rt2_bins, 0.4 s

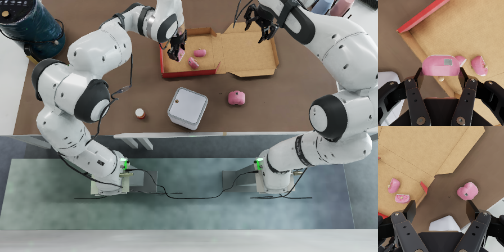R 475 -257 275, -14 17 -98, -78 -62 0, 78. L 484 54 131, -6 -9 -99, 89 -46 -1, 63. Camera -156 16 1131, 27 0 -96, -1 -100 0

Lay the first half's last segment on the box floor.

0 128 128 128 128 128 128 27 128 128 110 128 128 128 186
